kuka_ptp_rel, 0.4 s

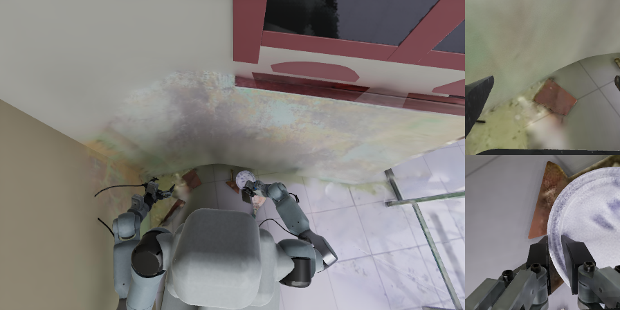R joints -62 57 -5 86 -5 -20 -44, 339 -76 65, 16 57 -81, 94 -32 -4, 13. L joints 117 -76 -72 -135 -19 33 38, 287 336 358, 76 -21 -61, -25 -97 2, 101. Camera 71 -17 1433, 34 2 -94, 8 -100 1

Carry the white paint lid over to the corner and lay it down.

R: PTP_REL {A1 7.04, A2 1.60, A3 -19.74, A4 4.52, A5 2.55, A6 -7.52, A7 9.25}
R: GRIP(0.0)
